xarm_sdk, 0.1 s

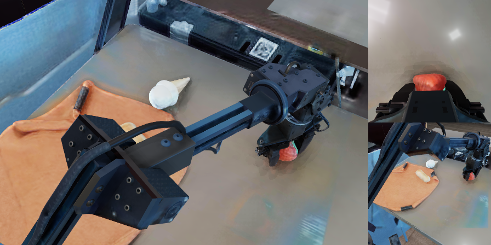R 449 -139 24, 8 5 -100, 84 -54 4, 39. Camera 39 -219 578, 54 32 -78, 52 -86 0
arm.set_servo_cartesian([449.2, -139.2, 24.1, 177.9, -4.8, 57.8])
arm.set_gripper_position(597)

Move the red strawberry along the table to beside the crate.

arm.set_servo_cartesian([450.6, -137.5, 21.7, 178.5, -4.5, 58.2])
arm.set_gripper_position(0)
